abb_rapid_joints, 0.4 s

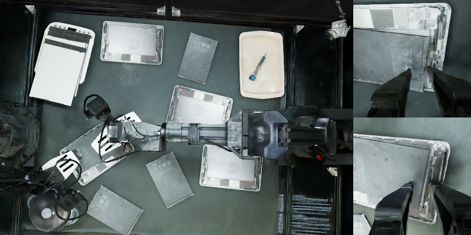R joints -2 46 -29 3 53 48, 1 142 22, -3 32 -95, 63 -73 -26, 19. L joints -34 -9 59 19 38 6, -74 266 25, 13 -17 -98, -57 79 -21, 22. Camera 6 -12 840, 7 -6 -100, 0 -100 6
T_ROB_R: MoveAbsJ [-2.0,45.9,-28.7,2.9,52.9,48.2], vmax, fine, tool0;
T_ROB_R: g_MoveTo 19.4;
T_ROB_L: MoveAbsJ [-33.5,-9.0,58.9,19.0,37.8,5.6], vmax, fine, tool0;
T_ROB_L: g_MoveTo 21.8;

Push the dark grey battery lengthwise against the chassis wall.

T_ROB_R: MoveAbsJ [-3.0,43.4,-28.3,3.2,54.7,48.2], vmax, fine, tool0;
T_ROB_R: g_MoveTo 1.1;
T_ROB_L: MoveAbsJ [-27.2,-11.0,56.9,3.9,42.7,23.5], vmax, fine, tool0;
T_ROB_L: g_MoveTo 0.0;
